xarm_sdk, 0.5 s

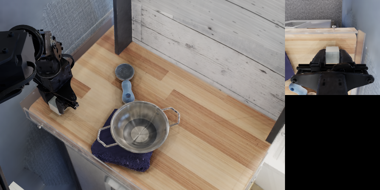R 227 192 23, 0 0 -100, 2 100 0, 23. Camera 10 -149 621, 44 32 -84, 58 -81 0
arm.set_servo_cartesian([227.3, 192.5, 23.1, 179.8, -0.1, 179.1])
arm.set_gripper_position(380)

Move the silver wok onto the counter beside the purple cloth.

arm.set_servo_cartesian([227.6, 193.9, 20.7, 180.0, 0.6, 179.4])
arm.set_gripper_position(599)
